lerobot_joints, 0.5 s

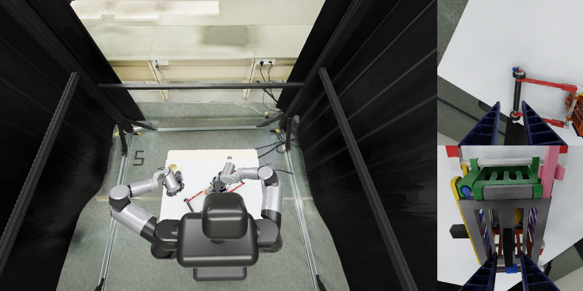R joints -81 -34 97 -87 87 -46 -145, 281 10 123, -14 23 -96, -84 -53 -1, 29. L joints -67 79 -84 -121 76 67 -10, 253 271 192, -5 7 -100, 60 -79 -8, 28. Camera 40 -1 1440, 42 -1 -91, -2 -100 1
{"right_j1.pos": -81.0, "right_j2.pos": -33.8, "right_j3.pos": 97.0, "right_j4.pos": -87.3, "right_j5.pos": 86.7, "right_j6.pos": -46.1, "right_j7.pos": -145.1, "right_grip.pos": 28, "left_j1.pos": -66.7, "left_j2.pos": 79.0, "left_j3.pos": -83.9, "left_j4.pos": -121.5, "left_j5.pos": 76.2, "left_j6.pos": 66.8, "left_j7.pos": -10.5, "left_grip.pos": 27}

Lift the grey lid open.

{"right_j1.pos": -80.1, "right_j2.pos": -32.5, "right_j3.pos": 97.4, "right_j4.pos": -85.5, "right_j5.pos": 87.0, "right_j6.pos": -45.5, "right_j7.pos": -145.5, "right_grip.pos": 27, "left_j1.pos": -66.7, "left_j2.pos": 79.0, "left_j3.pos": -83.9, "left_j4.pos": -121.5, "left_j5.pos": 76.2, "left_j6.pos": 66.8, "left_j7.pos": -10.5, "left_grip.pos": 27}
